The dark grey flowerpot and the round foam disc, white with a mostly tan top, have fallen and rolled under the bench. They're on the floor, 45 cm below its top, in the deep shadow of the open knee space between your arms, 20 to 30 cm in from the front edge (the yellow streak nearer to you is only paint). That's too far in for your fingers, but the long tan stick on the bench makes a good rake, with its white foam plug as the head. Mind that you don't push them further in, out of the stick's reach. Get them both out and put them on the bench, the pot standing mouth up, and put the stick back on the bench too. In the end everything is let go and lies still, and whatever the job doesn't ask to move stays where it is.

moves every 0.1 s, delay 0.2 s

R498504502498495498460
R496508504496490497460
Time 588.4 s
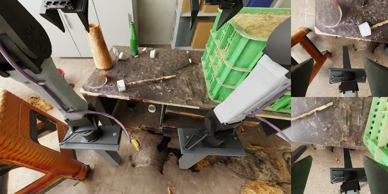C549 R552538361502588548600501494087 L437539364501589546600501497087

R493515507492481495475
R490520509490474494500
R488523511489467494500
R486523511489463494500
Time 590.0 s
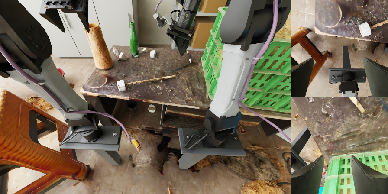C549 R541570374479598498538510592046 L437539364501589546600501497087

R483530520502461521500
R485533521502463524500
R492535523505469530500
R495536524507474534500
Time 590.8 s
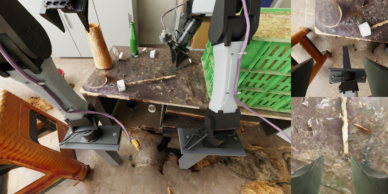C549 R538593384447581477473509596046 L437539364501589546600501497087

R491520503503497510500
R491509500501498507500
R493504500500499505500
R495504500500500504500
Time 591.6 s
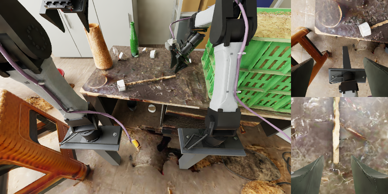C549 R538603387434572479468499595046 L437539364501589546600501497087

R499502500
hold
hold
hold
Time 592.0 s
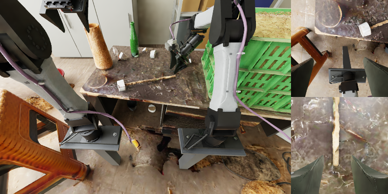C549 R537604387433571478468499595046 L437539364501589546600501497087

R500508499
R499514497
R499516495
R499510495
R499508497
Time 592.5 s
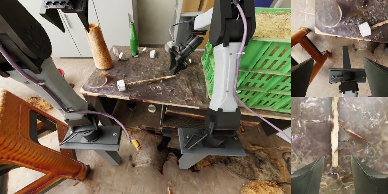C549 R537606387433571479468498595046 L437539364501589546600501497087

R499508498
R499509497
R499509496498501500500
R498509497
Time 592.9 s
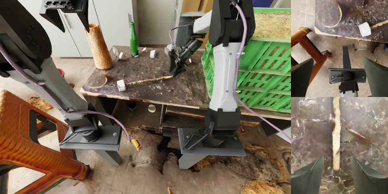C549 R537610386433571479468498595046 L437539364501589546600501497087

R498509497
R499506497
R499503497
R499501499
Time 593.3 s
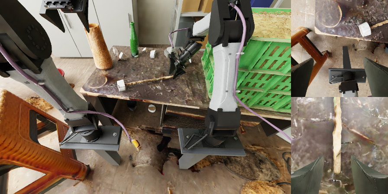C549 R537613386433571478468499595046 L437539364501589546600501497087

hold
hold
hold
hold
R499500499500500500460
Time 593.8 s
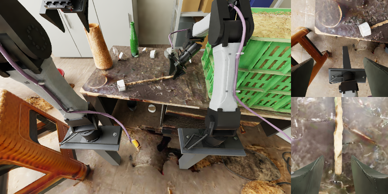C549 R537613385433571478469499595046 L437539364501589546600501497087

R499500499500500500460
R499499499500500500473
R499499500500500500488
R499499500500500500488
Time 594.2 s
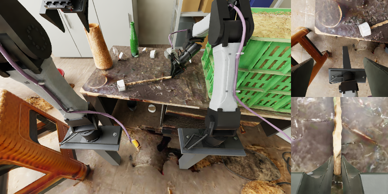C549 R537613385433571478469500595013 L437539364501589546600501497087

R499499500501500500488
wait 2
R500486499
R500473499
R493459491498499497490
R485445489499499495490
R473443478498500491490
R466447467496501488490
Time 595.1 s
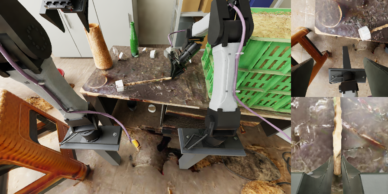C549 R536610380433569471469509595013 L437539364501589546600501497087

R465460451491505486490
R468471439486509484490
R474480437485513482490
R476483440487515481490
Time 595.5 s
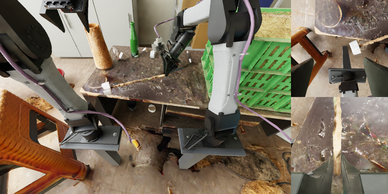C549 R523597367442573465468519593013 L437539364501589546600501497087

R481488443489517480490
R484492446491519479490
R489498451493521478490
R492503454495522477490
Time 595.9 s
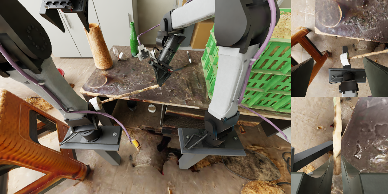C549 R514595345453578458481538591013 L437539364501589546600501497087

R497511457499523476490
R499517459502523475490
R504527461506523474490
R506535464509522474490
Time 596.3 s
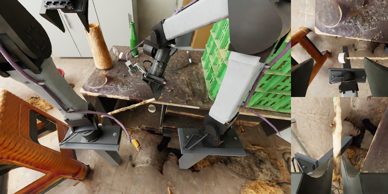C549 R510599328465585460505544590013 L437539364501589546600501497087

R512545467513520475490
R515551471516517476490
R520556478517514477490
R523560485516511478490
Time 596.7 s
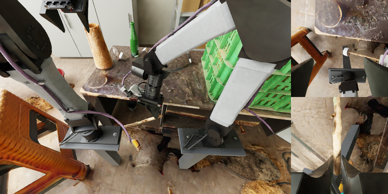C549 R510614313483594471527532591013 L437539364501589546600501497087

R527566494516511477490
R527567500517510478490
R519566514522514481490
R514564524527518484490
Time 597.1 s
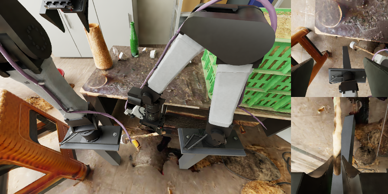C549 R516636305502599485538513591013 L437539364501589546600501497087

R504553535530524487490
R494544542532528490490
R479535549535529496490
R474532551536530499490
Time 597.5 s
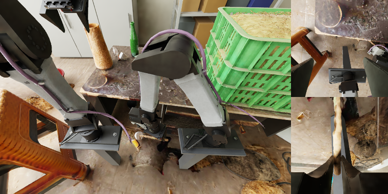C549 R522657308519598502553488584013 L437539364501589546600501497087

R475527552536530500490
R475525553536530500490
R475524556537529499490
R476524558538528496490
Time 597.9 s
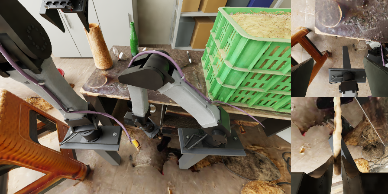C549 R515670318526594523573465559013 L437539364501589546600501497087

R481523556536523492490
R484521555535517490490
R487517550531510489490
R490515547528505487490
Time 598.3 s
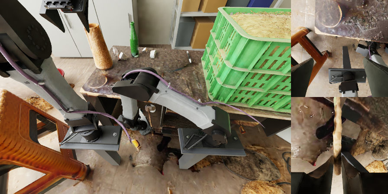C549 R508680330542581540579446528013 L437539364501589546600501497087

R494511543523501485490
R496510540520498485490
R499507537517497485490
R500505535514496485490
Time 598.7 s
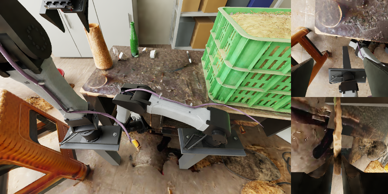C549 R507687338558564550569428512013 L437539364501589546600501497087

R501504533512496488490
R501504531510496490490
R501508528508498495490
R500513526507500500490
